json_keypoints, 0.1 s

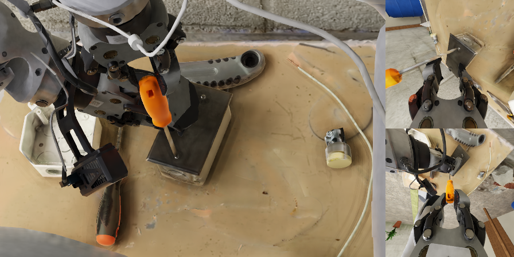R 397 20 224, 0 -1 -100, 41 -91 1, 19. L 431 17 69, 1 -78 -63, 0 63 -78, 36. Camera -4 -180 979, 41 18 -89, 11 -98 -14
{"right": {"points": [397.4, 21.3, 343.8, 389.5, 37.5, 223.6, 405.4, 2.3, 224.0]}, "left": {"points": [430.4, 110.2, 144.9, 431.1, 34.9, 47.4, 431.1, -0.5, 90.8]}}

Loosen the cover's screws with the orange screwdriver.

{"right": {"points": [398.1, 21.4, 341.8, 394.5, 29.0, 221.7, 402.7, 10.7, 222.0]}, "left": {"points": [429.3, 112.0, 142.3, 429.7, 38.5, 43.2, 430.1, 1.3, 87.7]}}
